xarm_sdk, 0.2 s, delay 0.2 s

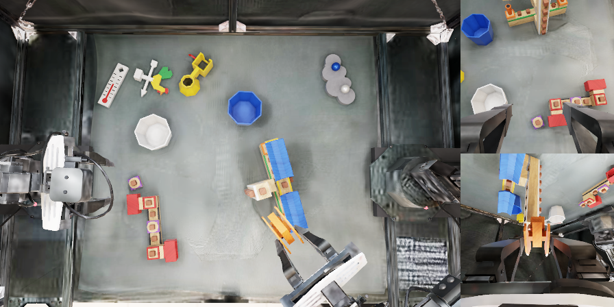R -105 -102 287, 57 42 -70, -61 79 -2, 32. L -5 236 271, 0 -57 -82, -100 0 0, 56. Camera -8 10 864, 10 -1 -100, 1 -100 1
right.set_servo_cartesian([-105.3, -102.0, 287.4, -178.3, 45.4, -141.4])
right.set_gripper_position(453)
left.set_servo_cartesian([-5.1, 236.4, 270.6, 180.0, -34.8, -90.1])
left.set_gripper_position(781)

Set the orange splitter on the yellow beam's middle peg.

right.set_servo_cartesian([-47.7, -127.1, 234.9, -179.0, 49.1, -158.7])
right.set_gripper_position(258)
left.set_servo_cartesian([-5.0, 236.6, 270.4, 180.0, -34.7, -90.1])
left.set_gripper_position(788)
